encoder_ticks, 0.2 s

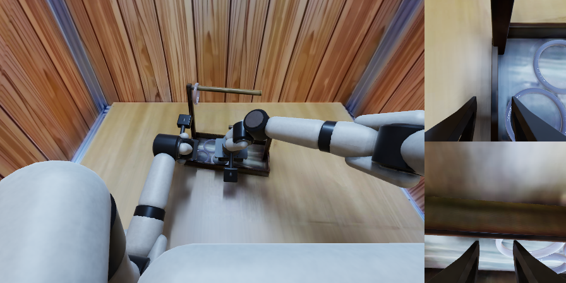R joints -47 17 -67 -76 -69 -24 -59, 536 -3 28, 31 -4 -95, 7 100 -1, 34. L joints 6 8 -7 -114 4 63 -1, 574 150 38, 65 -10 -75, -15 -99 0, 35. Torso joints 622. Base. Camera 64 59 605, 69 0 -72, 0 -100 0
1516,2239,1280,1188,1258,1769,1375,34,2121,2138,1966,753,2091,2769,2034,35,622,0,0,2048

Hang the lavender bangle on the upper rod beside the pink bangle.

1519,2236,1280,1193,1254,1769,1378,34,2121,2137,1966,757,2090,2764,2034,36,622,0,0,2048
